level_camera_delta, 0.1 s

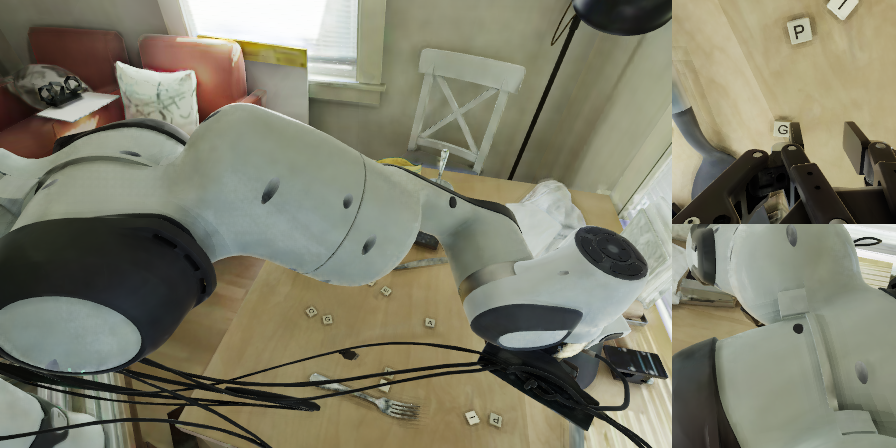R 301 607 258, 8 99 7, -79 2 61, 36. Camera 683, -1 70 72, 100 1 0

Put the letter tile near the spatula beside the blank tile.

R539511505504506500499
